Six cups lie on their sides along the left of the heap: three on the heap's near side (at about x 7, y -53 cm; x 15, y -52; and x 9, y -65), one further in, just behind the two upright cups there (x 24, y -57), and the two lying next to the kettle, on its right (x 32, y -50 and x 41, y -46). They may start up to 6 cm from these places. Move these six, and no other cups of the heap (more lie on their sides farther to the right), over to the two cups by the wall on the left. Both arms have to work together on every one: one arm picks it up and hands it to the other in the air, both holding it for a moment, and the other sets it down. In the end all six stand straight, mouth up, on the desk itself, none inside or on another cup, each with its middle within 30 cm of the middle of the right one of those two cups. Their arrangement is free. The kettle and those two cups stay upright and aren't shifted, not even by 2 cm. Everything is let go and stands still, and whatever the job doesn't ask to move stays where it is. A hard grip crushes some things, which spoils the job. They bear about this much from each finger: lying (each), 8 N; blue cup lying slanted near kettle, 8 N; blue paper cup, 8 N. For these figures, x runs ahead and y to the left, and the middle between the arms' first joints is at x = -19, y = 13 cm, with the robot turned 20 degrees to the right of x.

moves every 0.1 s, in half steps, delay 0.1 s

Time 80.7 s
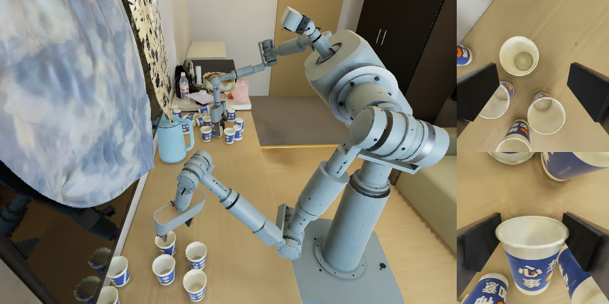C534 R486698588507599490463494407068e561596622 L454672382475593527574500567083e541655356

R505448507
R504430512
R504418514
R502418514
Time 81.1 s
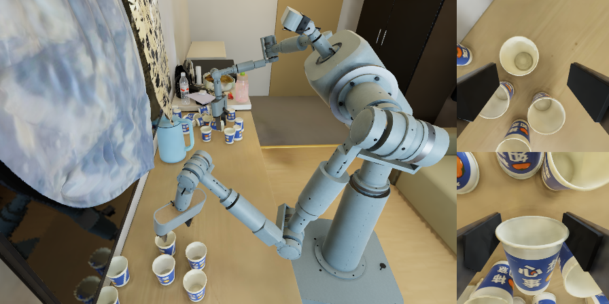C534 R488684590507599491464494407068e563590625 L454672382475593527574500567083e541655356

R500424512
R499446508
R498464502
R500482500500520498500
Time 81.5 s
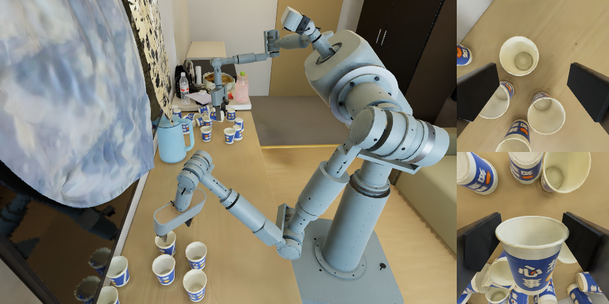C534 R488673591507599491464494407068e564585628 L454672382475593527574500567083e541655356

R498494500501540496500
R498500502505558495500
R500500500505572493500
R500500500503562493500
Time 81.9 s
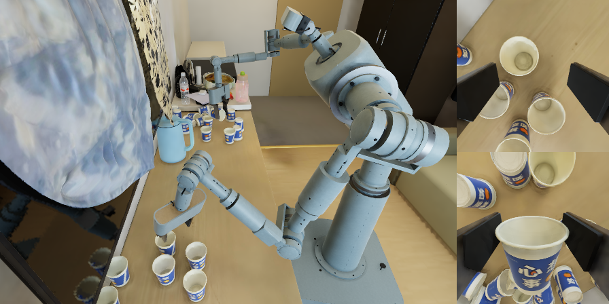C534 R488671591507599490428498431068e564585628 L454672382475593527574500567083e541655356

R498500500503548495500
R500500500502526498500
hold
hold
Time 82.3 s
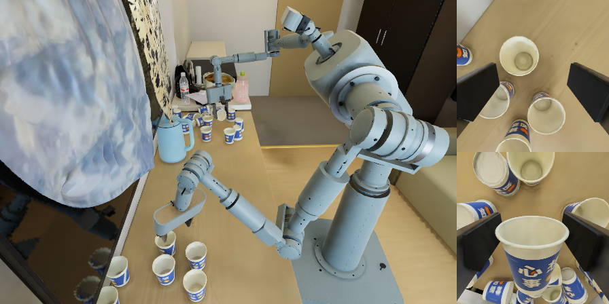C534 R488671591507599490415501448068e564586627 L454672382475593527574500567083e541655356

hold
R495496440492498499500e484510488
R494480291467494495500e448540459
R517446142442486488500e412572420
R520458259460488492500e441550444
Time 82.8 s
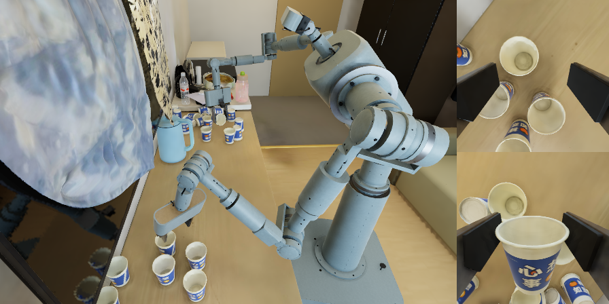C534 R488667562510596474416494446068e558590622 L454672383475593527574500567083e541655356

R553434264460486486500e444552431
R588396216450486475500e434566408
R562426315467486484500e456544436
R534460416485492492500e481522466
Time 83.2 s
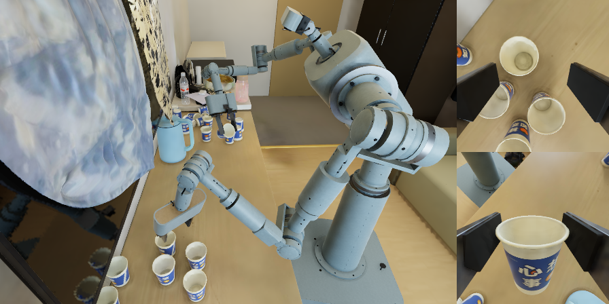C534 R501651506526580446420486441068e545602607 L454672383475593527574500567083e541655356

R520478459491498495500e491512483
R510492482
hold
hold
